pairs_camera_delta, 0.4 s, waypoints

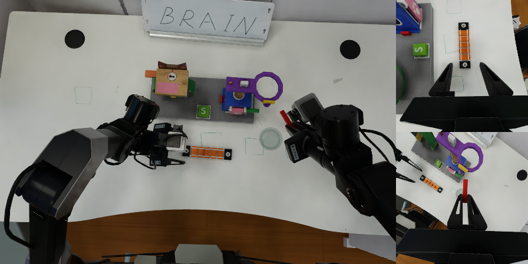R 207 -11 755, -28 -37 89, 89 -46 8, 15. L -44 46 915, 70 19 69, -10 98 -18, 65. Camera 951, 0 -17 -99

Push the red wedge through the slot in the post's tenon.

R: position x=-68 y=-24 z=+3 rotation rx=+1.3 ry=+2.5 rz=+19.8 grip=-15 | L: position x=+0 y=+0 z=+0 grip=+1
